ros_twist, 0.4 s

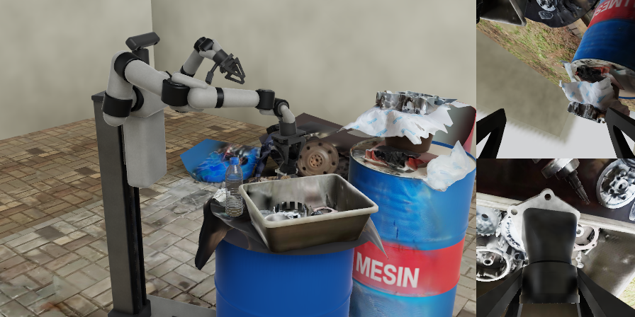R 551 -12 209, 13 3 -99, 64 76 11, 42. L 278 253 415, 77 -3 -64, -33 84 -43, 89. Camera 961 -1651 823, -32 88 -34, 94 34 0

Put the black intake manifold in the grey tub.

right_twist: {linear: {x: 0.058, y: -0.136, z: -0.102}, angular: {x: -0.01, y: 0.00, z: -0.25}}
right_gripper: {position: 0.000}
left_twist: {linear: {x: 0.000, y: 0.000, z: 0.000}, angular: {x: 0.00, y: 0.00, z: 0.00}}
left_gripper: {position: 0.089}
